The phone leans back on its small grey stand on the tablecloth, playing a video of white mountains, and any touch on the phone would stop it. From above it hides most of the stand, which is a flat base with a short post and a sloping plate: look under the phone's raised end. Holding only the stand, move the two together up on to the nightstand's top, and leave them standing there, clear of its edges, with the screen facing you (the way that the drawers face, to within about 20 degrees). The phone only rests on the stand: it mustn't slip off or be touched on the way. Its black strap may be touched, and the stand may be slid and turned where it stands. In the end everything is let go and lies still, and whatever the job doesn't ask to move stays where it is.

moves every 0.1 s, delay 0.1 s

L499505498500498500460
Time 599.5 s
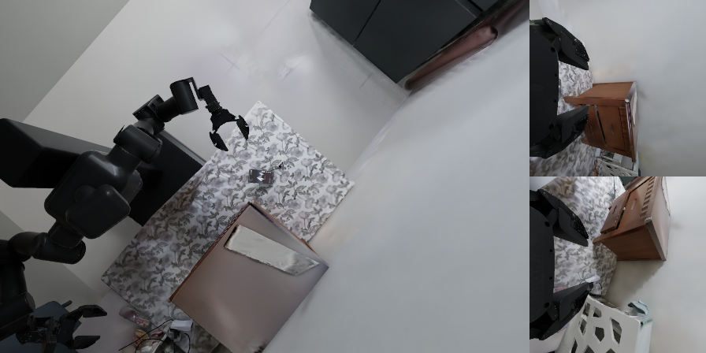C587 R345791115577559478473499404082e256780192 L477787291549525417414501449083e375811326

L497511496500495500460
L496515495500494500460
L496515495500495500464
L496514495499495500481e461479513
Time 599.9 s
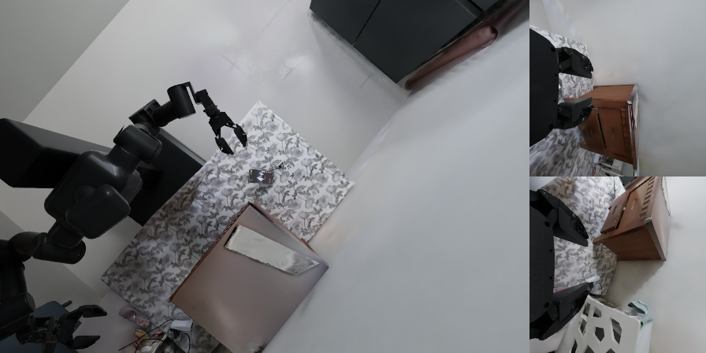C587 R345791115577559478473499404082e256780192 L476791290555525420417502444044e369810323

L496514494499494500491e451461532
L492520496500495503500
L493516497501498503500
L494514497500497502500e479472517
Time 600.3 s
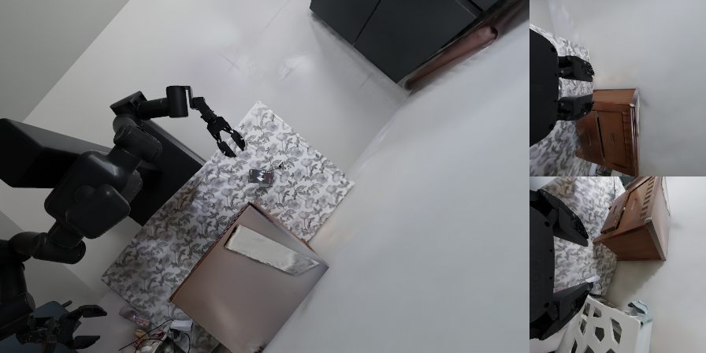C587 R345791115577559478473499404082e256780192 L475796288561523424422502438031e354799330

L496513496500495500500e477466519
L493519495500496502500
L494518494500496502500
L495516495500495501500e486473511
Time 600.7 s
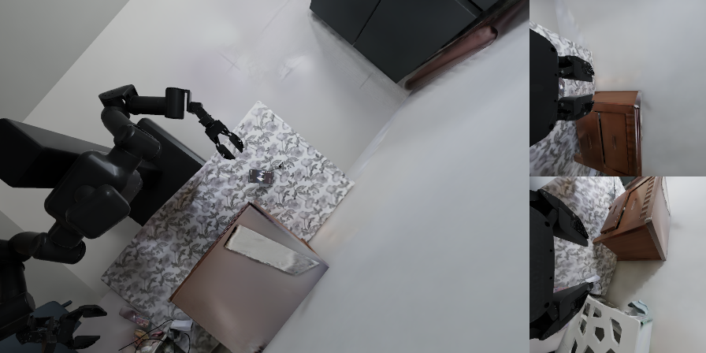C587 R345791115577559478473499404082e256780192 L474801287566523428426502433031e347789335

L494517495500495501500e487473511
L493518494499495501500
L495513496500497501500
L496512496500496501500e496486507
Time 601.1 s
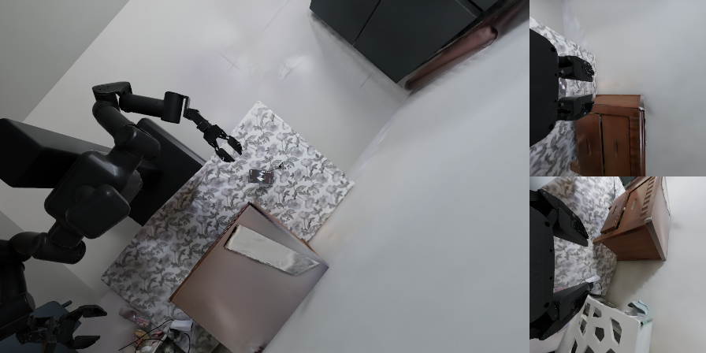C587 R345791115577559478473499404082e256780192 L473806285571523433431501428031e342782338

L497512497500495500500e497485508
L494517494499496501500
L495517495500495501500
L496515495500494501500e498492504
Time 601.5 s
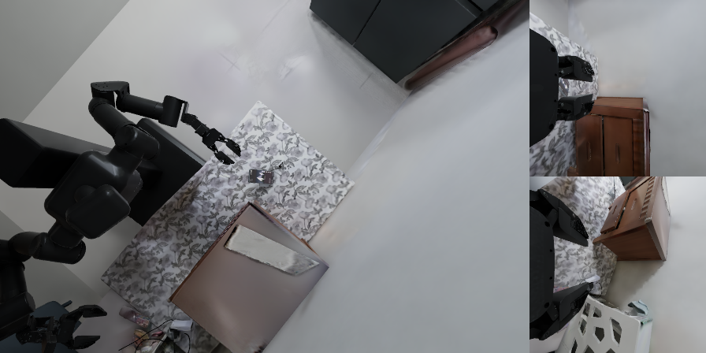C587 R345791115577559478473499404082e256780192 L472811284575523438436501423031e341778339

L496514494499495500500e501490508
L495516493499496501500
L496514496500496501500
L497511496500496500500e504494508
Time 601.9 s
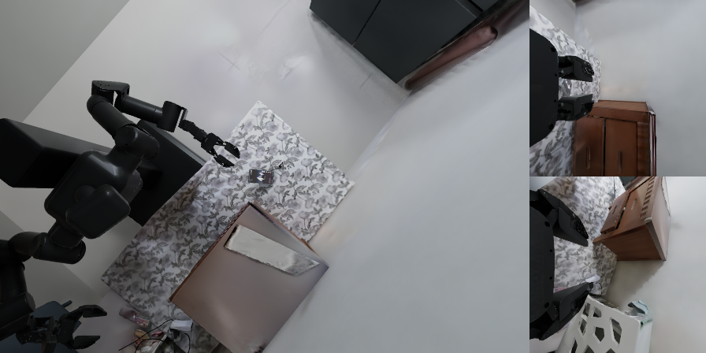C587 R345791115577559478473499404082e256780192 L471816282579523444442501419031e340776340

L497512496499495500500e507493512
L494517494500496501500
L495517494500495501500
L497515495499495500500e506501505
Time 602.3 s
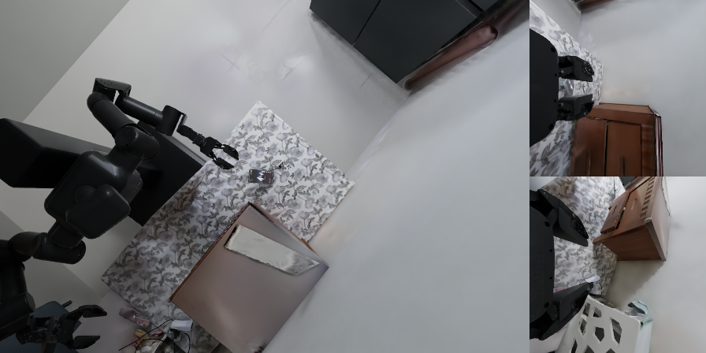C587 R345791115577559478473499404082e256780192 L470821280583523449448501415031e341775341

L497514495499495500500e510500510
L495516494500496501500
L496512495500496501500
L498511496499496500500e510503507
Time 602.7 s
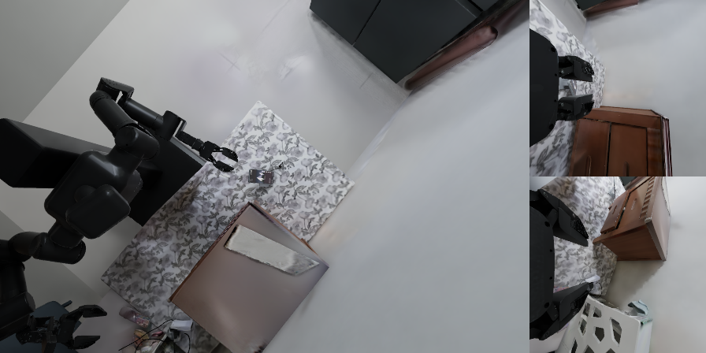C587 R345791115577559478473499404082e256780192 L468827279587522455454501411031e343776342

L498513496500495500500e514503511
L495517493500496500500
L496515492499496500500
L497515495499495500500e511509503
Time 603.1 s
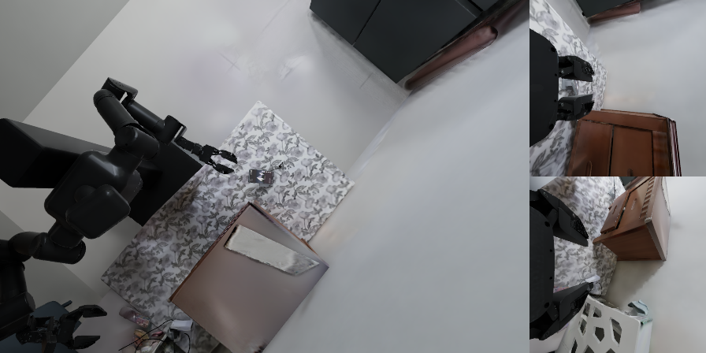C587 R345791115577559478473499404082e256780192 L468832277590522461460501408031e346779343

L498514495500494500500e515508508
L496515492500496500500
L497512493499497500500
L498512496500496500500e512509503
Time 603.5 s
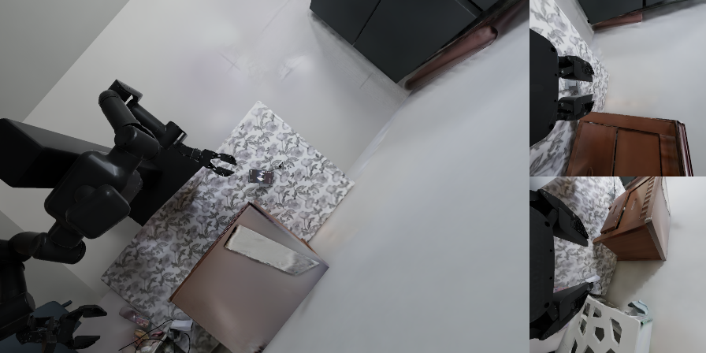C587 R345791115577559478473499404082e256780192 L467837276592522468467500406031e349783343

L498513496500495500500e517509506
L497514492500496500500
L497515493499496500500
L498514495499495500500e512513498
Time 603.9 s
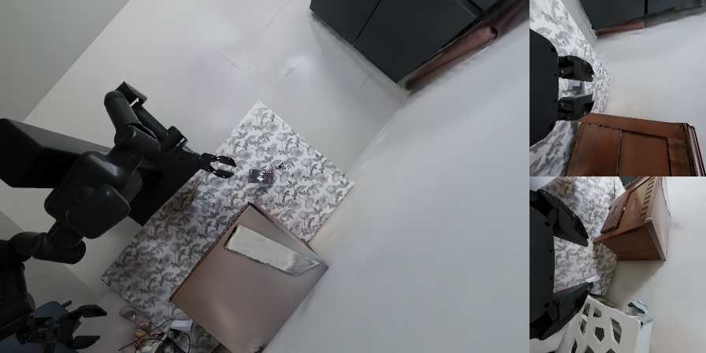C587 R345791115577559478473499404082e256780192 L466842274594521474474500404031e353787343

L498515496500494500500e517513501
L498514492500496499500
L497513493500496500500
L498513495499496500500e510512495
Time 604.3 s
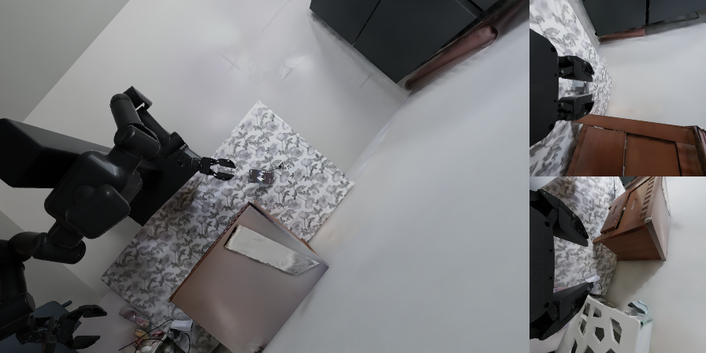C587 R345791115577559478473499404082e256780192 L465848273596521482481500402031e357792341

L499514495499495500500e515513497
L499515494500496500500
L498514493500496500500
L498514495500495500500
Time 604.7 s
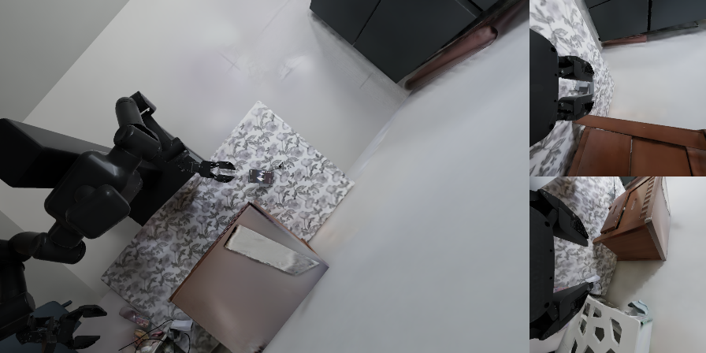C587 R345791115577559478473499404082e256780192 L465853271597521488488500401031e360797338

L499515495500495500500e514514492
L499514495499495499500e519514495
L500514493499496499500
L499510495
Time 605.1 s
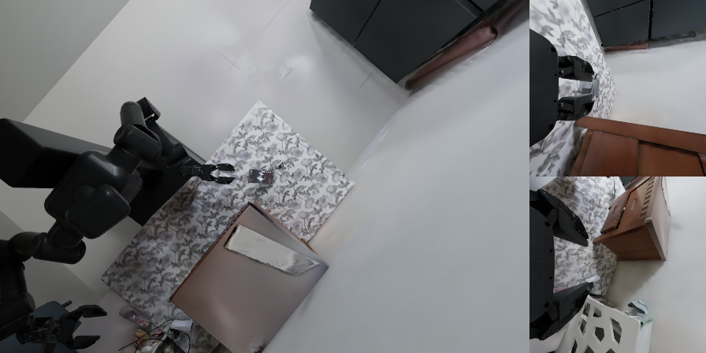C587 R345791115577559478473499404082e256780192 L464859270598520495495500400031e363802334

L500509496500497500500e511508496
L500512497500496500500e515510495
L500514494500497500500
L500514495500496500500
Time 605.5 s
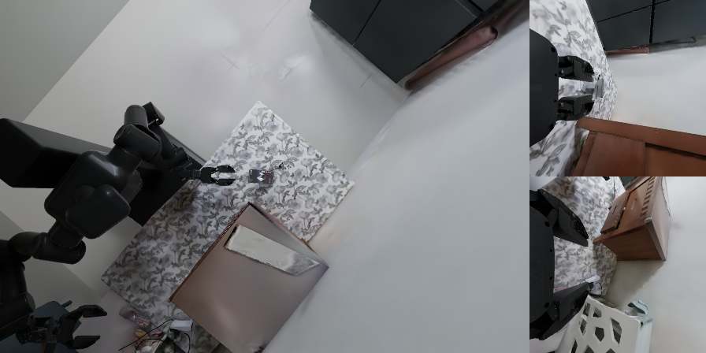C587 R345791115577559478473499404082e256780192 L464864269598520500500500400031e367806330

L500514496500495500500
L500514495500496500500e515512487
L500515495500496500500e519511489
L501514494500497499500
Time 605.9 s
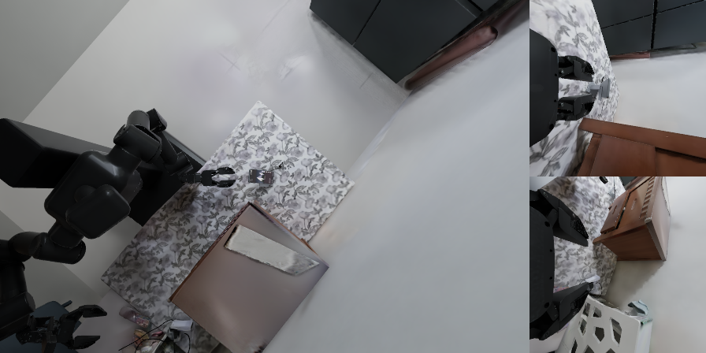C587 R345791115577559478473499404082e256780192 L464869268598520507507500400031e369810325

L500510495
L501509497500497500500
L502510498500497500500e516507493
L502510497500497500500e520507494
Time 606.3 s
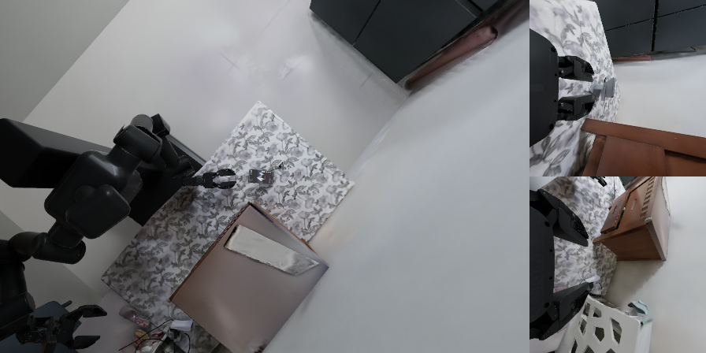C587 R345791115577559478473499404082e256780192 L464874267597520511511500401031e372813320

L503508496
L502508496499499500500
L502508499500498500500
L501507498
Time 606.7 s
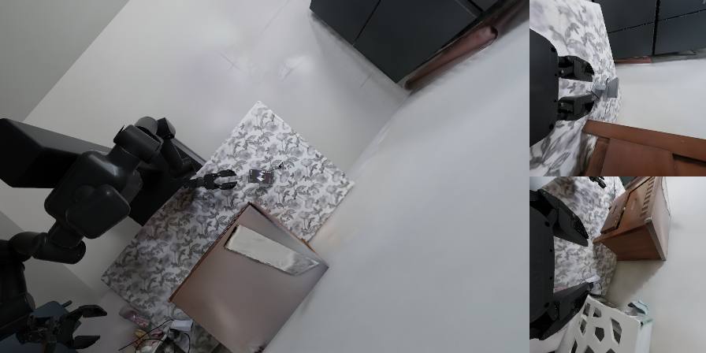C587 R345791115577559478473499404082e256780192 L465877266597520513514500401031e377815317

L501506498500498500500e511504494
L501506499e512504494
L503504497
L501504499500499500500
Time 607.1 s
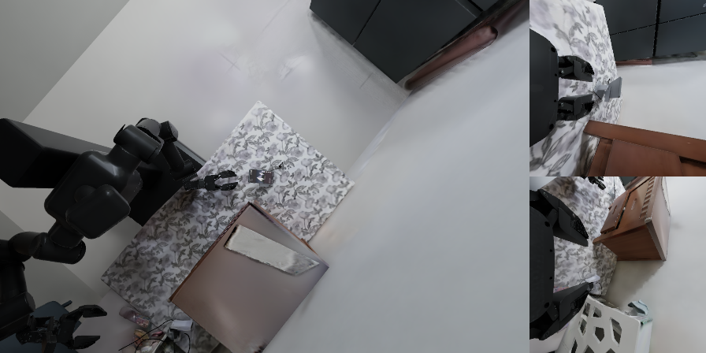C587 R345791115577559478473499404082e256780192 L465880266597520516516500401031e380816315

L501504499
L501504499
L501504499500499500500
L500504499e507502495
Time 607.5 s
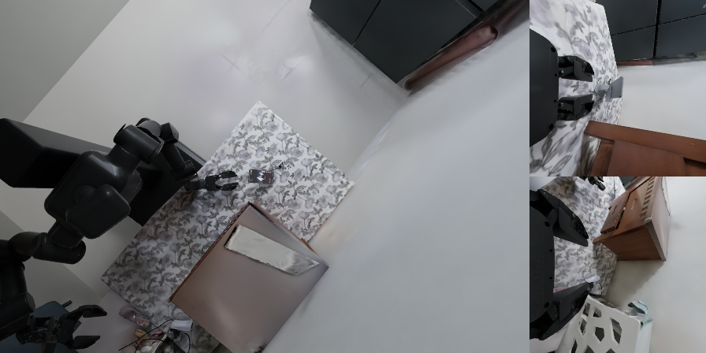C587 R345791115577559478473499404082e256780192 L466881266597520517517500401031e381817313

L501503499499499499500e508502495
L501503499500499499500
L501503500
L500503498
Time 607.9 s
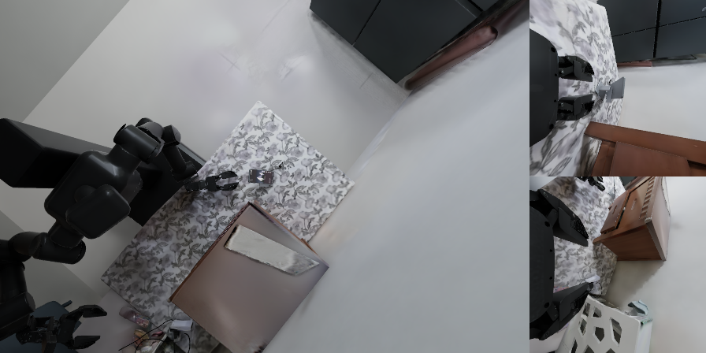C587 R345791115577559478473499404082e256780192 L466883266596519518519500402031e383818311

L500503499
L500503498500499500500
L501503498
L501502499
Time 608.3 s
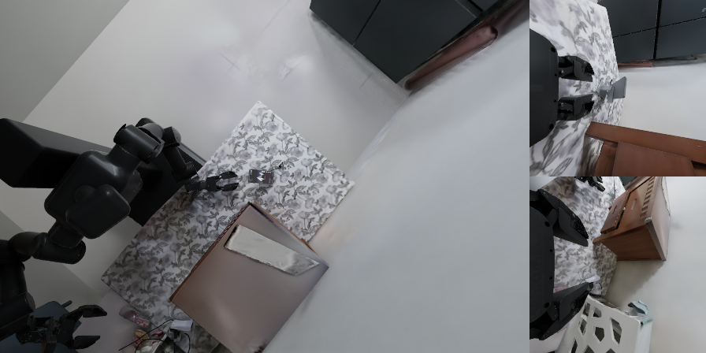C587 R345791115577559478473499404082e256780192 L466884265596519519519500402031e383818309

hold
hold
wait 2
L506503501
L511505502
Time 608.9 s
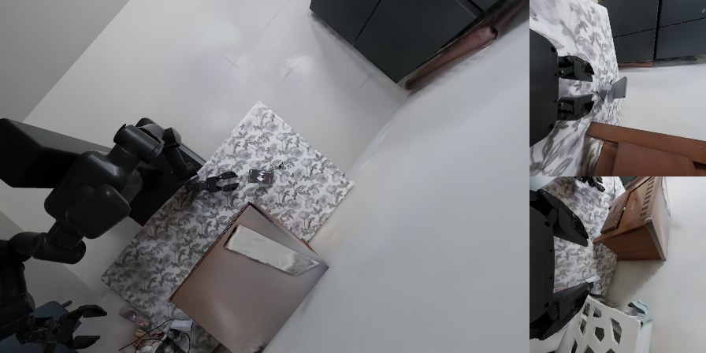C587 R345791115577559478473499404082e256780192 L466885265596519519520500402031e383818308

L514505503
L514505503500501500500
L514505504e513501501
L514505505e515500501
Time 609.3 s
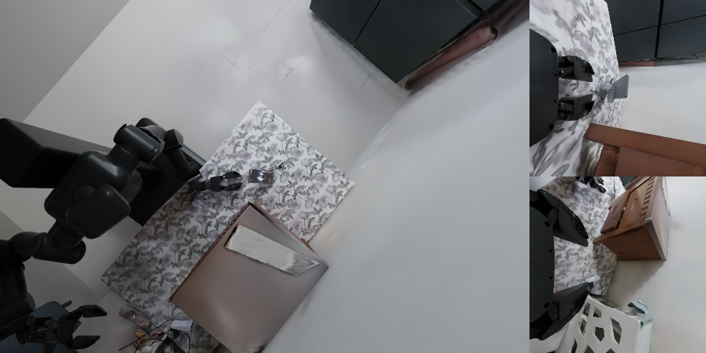C587 R345791115577559478473499404082e256780192 L471887266596520518519500402031e386819306

L515504503500501500500
L511503501
L511503503
L513504504500501500500
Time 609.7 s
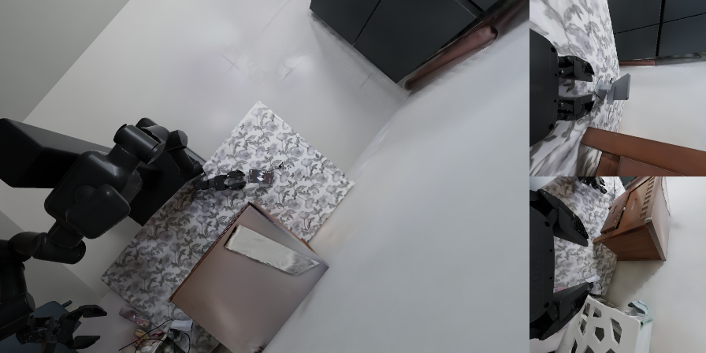C587 R345791115577559478473499404082e256780192 L476889267596520518518499402031e390819306

L515504504
L514503505e514500498
L513502504501501499500e514500498
L512502502
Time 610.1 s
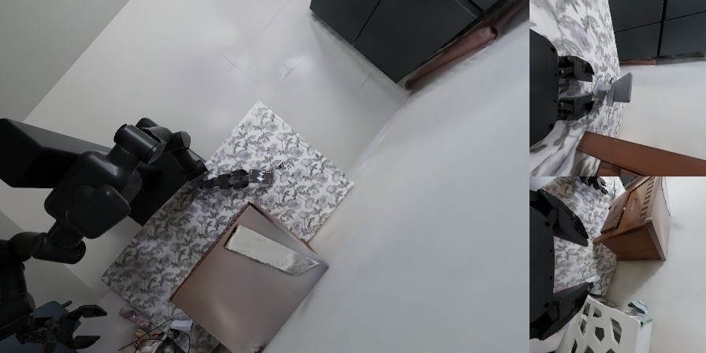C587 R345791115577559478473499404082e256780192 L481890268597520517517499402031e394819304

L510503502
L509503502
L507502501
L506501501499500500500
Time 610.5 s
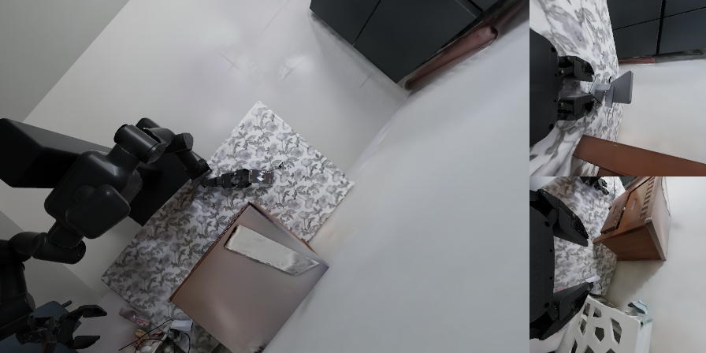C587 R345791115577559478473499404082e256780192 L485891269597519516516500401031e397819303

L506501502e507499502
L506501502e508499502
L506500501501501500500
L505500501
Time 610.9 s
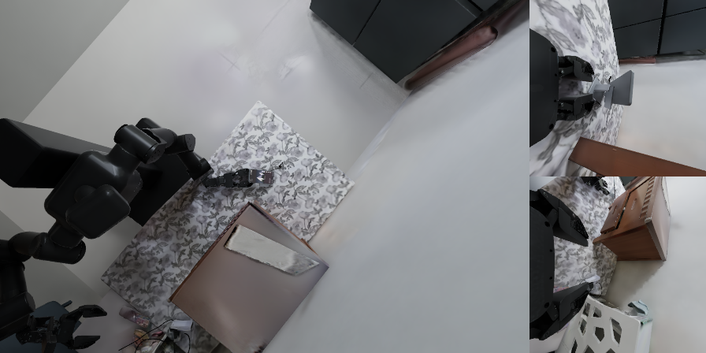C587 R345791115577559478473499404082e256780192 L488892269597519516516499401031e399819302

L505501502
L505501501
L504501502
L504500501
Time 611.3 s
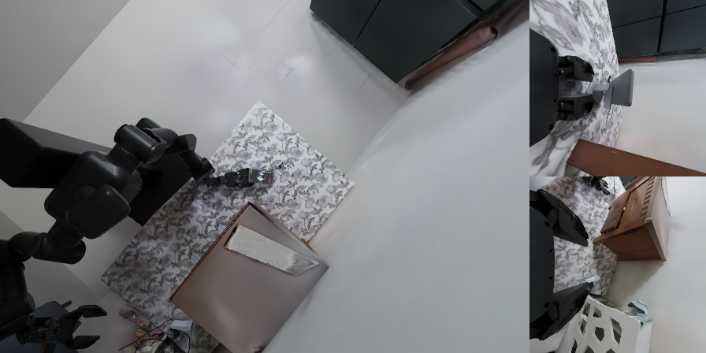C587 R345791115577559478473499404082e256780192 L489892270597519515515500401031e400819302

L503500501
L503501501
L504501501
L504501501e506499501
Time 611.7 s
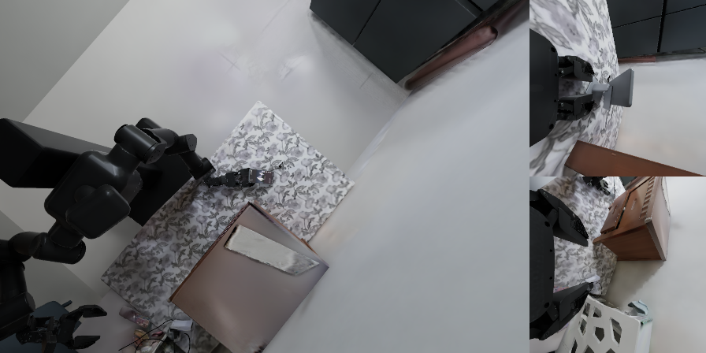C587 R345791115577559478473499404082e256780192 L491892270597519515515500401031e400819301

L503500501500501500500e507499502
L504500501
L504500501
L504500500
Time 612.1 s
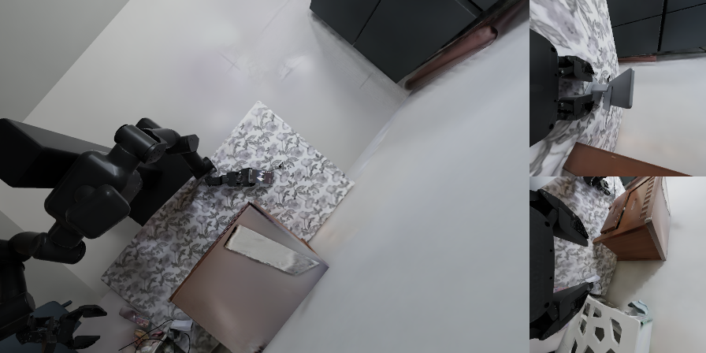C587 R345791115577559478473499404082e256780192 L492892270597520514515500401031e402819301

L502500500
hold
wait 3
L506501502
L511500503
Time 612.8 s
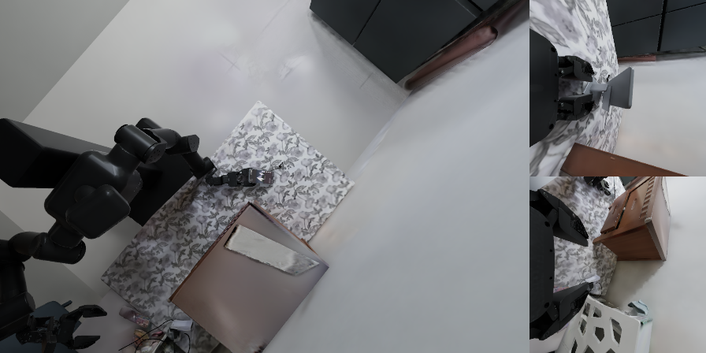C587 R345791115577559478473499404082e256780192 L493892270597519514514500401031e403819301

L514499503
L509499502
L509500503
L509501503
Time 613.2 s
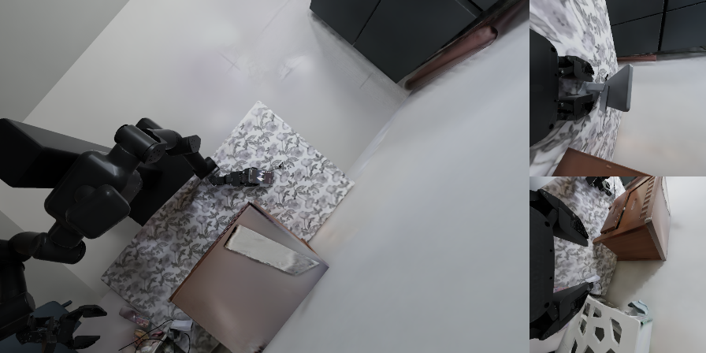C587 R345791115577559478473499404082e256780192 L497892271597520514514499401031e404819299

L510501502
L508501501
L505500501500499500490
L502500501500499500490
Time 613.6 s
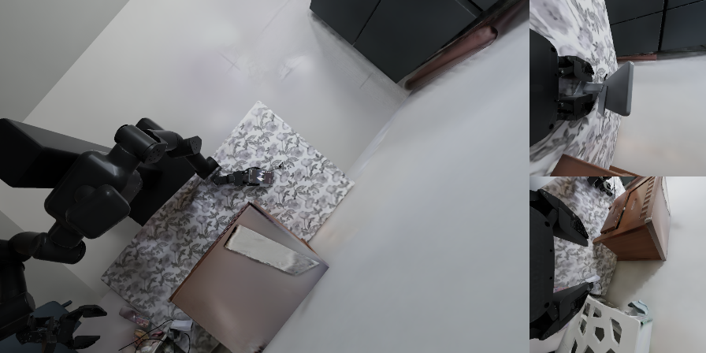C587 R345791115577559478473499404082e256780192 L500893272597520514514500401030e405819298

L500500500500500500492
hold
hold
hold
L500500500500500500475
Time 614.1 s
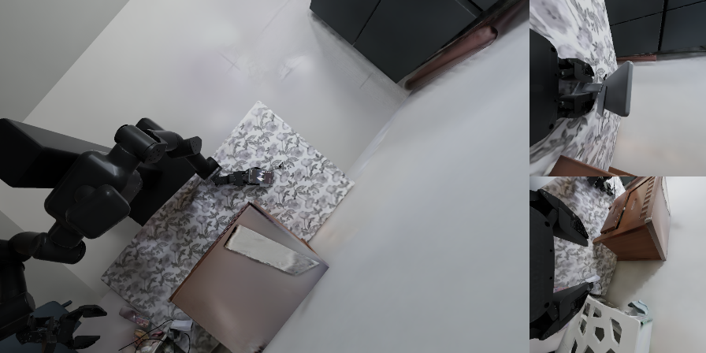C587 R345791115577559478473499404082e256780192 L501893272597519514515500401025e406819297

hold
hold
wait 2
L499500500500504500490
L498500501500507500490
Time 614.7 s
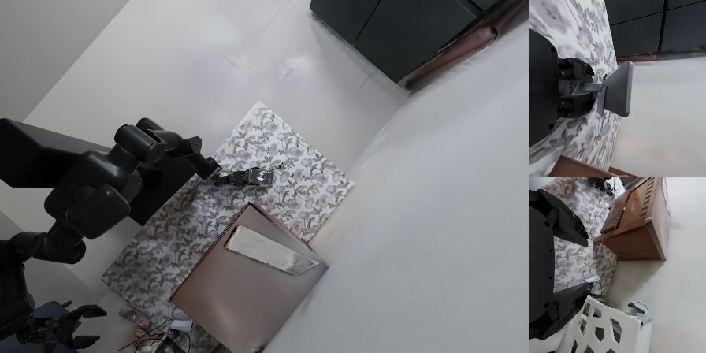C587 R345791115577559478473499404082e256780192 L501893272597519514514499401025e405819298

L496500503500511500490
L495499503500514500490
L494499504500515500490
L495499505500514500490
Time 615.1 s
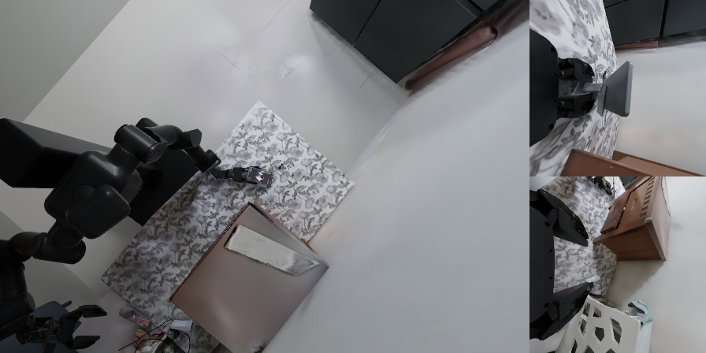C587 R345791115577559478473499404082e256780192 L499893272598520497497499400025e405817307

L496499503500511500490
L497499503500510500490
L497499502500511500490
L497499503500510499490
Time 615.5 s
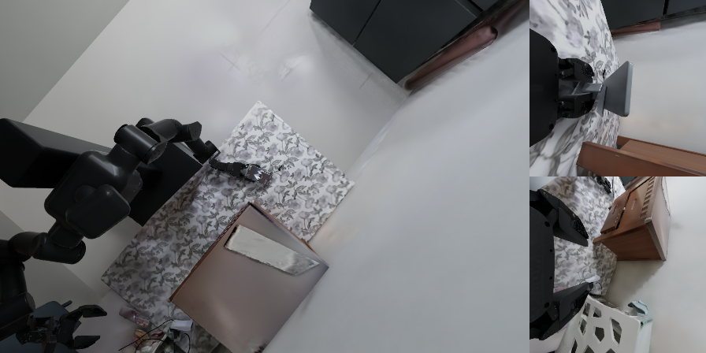C587 R345791115577559478473499404082e256780192 L498893272596520480480499402025e405815315

L498499503500506499490
L498499502500506500490
L498499502500508500490
L498499503500509500490
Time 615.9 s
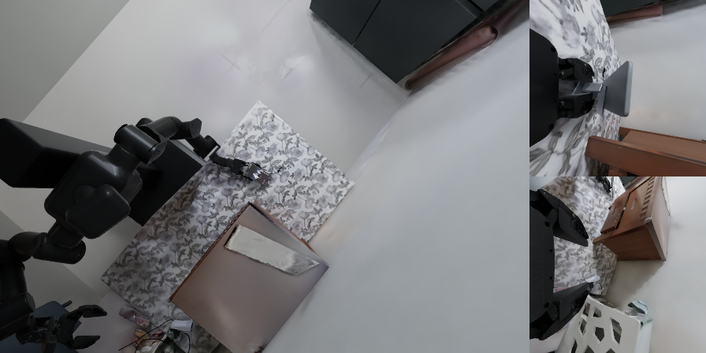C587 R345791115577559478473499404082e256780192 L496893273593520469469499405025e405814317

L498500503500508499490
L499500503501505499490
L499500503500504500490
L499500502500507500490
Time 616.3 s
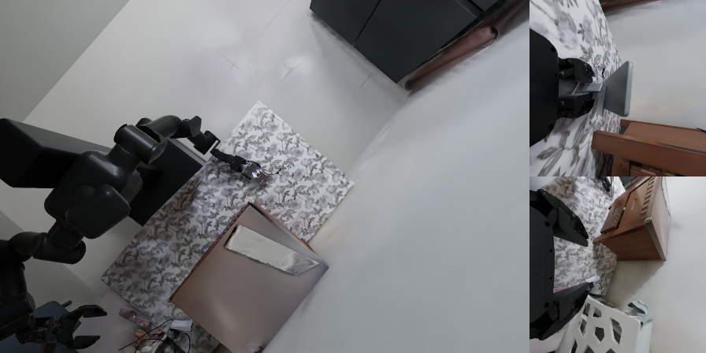C587 R345791115577559478473499404082e256780192 L495893273589519459459499409025e406814319

L498500503500508500490
L499500504501506500490
L499500504501506500490
L499500504500507500490
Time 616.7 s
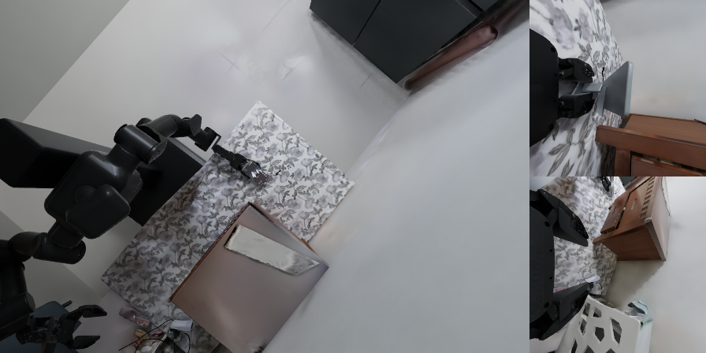C587 R345791115577559478473499404082e256780192 L494893273584520450449499414025e406813320

L500501503500505500490
L502501502
L501500501
hold
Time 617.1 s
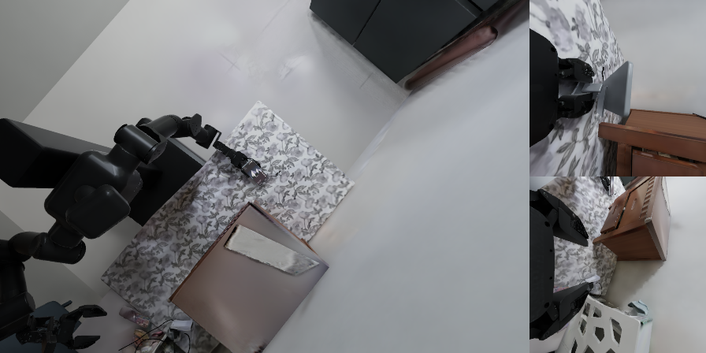C587 R345791115577559478473499404082e256780192 L494893274581520445444499417025e406813319

hold
hold
hold
L501500501500500499514
hold
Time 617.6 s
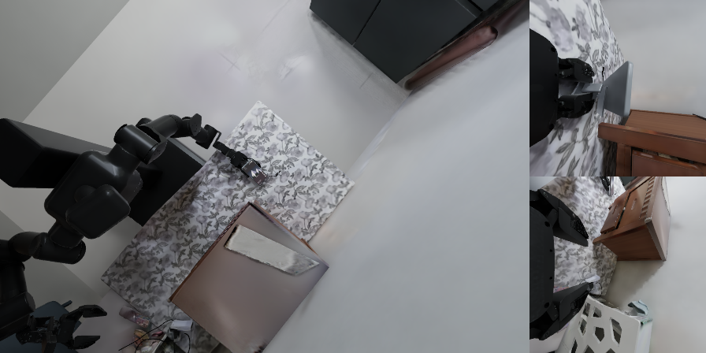C587 R345791115577559478473499404082e256780192 L494893274581520445444499417025e406813319

hold
L500499499500500500496
L500499499500500500492
L499500499500500500493
